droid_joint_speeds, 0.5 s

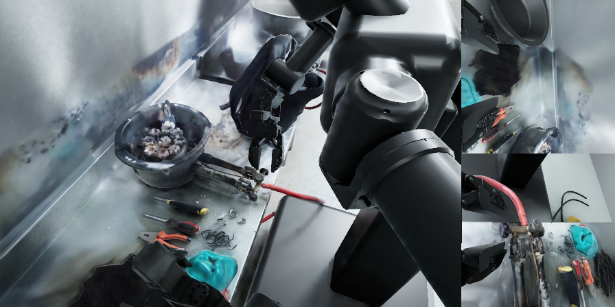R joints -37 -70 87 -113 -31 13 33, 195 -150 69, -16 65 -74, 97 -5 -25, 50. L joints 83 56 42 -133 61 4 10, 324 394 229, 81 -11 -58, -13 -99 1, 82. Camera 59 544 844, 25 -66 -71, -93 -36 1

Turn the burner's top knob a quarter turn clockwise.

[-0.18, -0.11, -0.02, -0.32, 0.36, 0.04, 0.21, 0.39, 0.00, 0.00, 0.00, 0.00, 0.00, 0.00, 0.00, 0.00]
